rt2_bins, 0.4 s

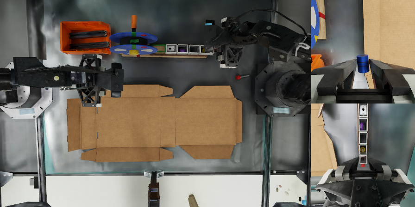R 139 -215 77, 1 26 -97, 100 -2 0, 30. L 21 162 124, 0 -24 -97, -100 2 0, 19. Camera -22 5 864, -3 -1 -100, 0 -100 1

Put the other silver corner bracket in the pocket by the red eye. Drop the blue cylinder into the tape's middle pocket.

0 130 100 140 128 129 129 255 128 128 128 128 128 128 255
